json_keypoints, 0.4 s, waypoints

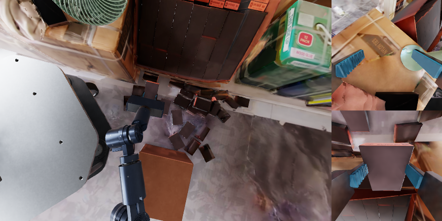R 461 -60 195, 38 48 -79, -73 68 6, 61. L 463 394 562, 58 -2 -81, 0 -100 2, 92. Camera 439 -212 866, 7 5 -100, 86 -51 4
{"right": {"points": [416.0, -117.9, 289.7, 491.1, -88.2, 192.0, 431.7, -32.7, 197.2]}, "left": {"points": [392.7, 396.3, 659.9, 462.8, 338.2, 563.8, 462.7, 449.8, 561.1]}}

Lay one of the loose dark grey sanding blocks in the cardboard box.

{"right": {"points": [476.2, -59.3, 360.5, 546.6, -0.5, 280.4, 515.9, 26.6, 283.8]}, "left": {"points": [392.5, 396.2, 659.8, 462.7, 338.1, 563.8, 462.5, 449.7, 561.1]}}
